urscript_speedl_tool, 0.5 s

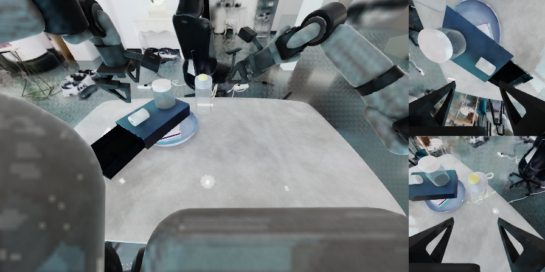R 119 220 515, -59 67 46, 63 2 78, 89. L -222 215 409, -2 98 22, -2 22 -98, 88. Base. Camera 447, 0 72 70, 100 0 0

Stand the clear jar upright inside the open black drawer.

speedl(in_tool([0.000, 0.000, 0.000, 0.00, 0.00, 0.00]), a=5) # right
rq_move(0) # right
speedl(in_tool([0.051, -0.104, 0.009, -0.12, 0.36, -0.95]), a=5) # left
rq_move(1) # left
set_base([0.000, 0.000, 0.000])
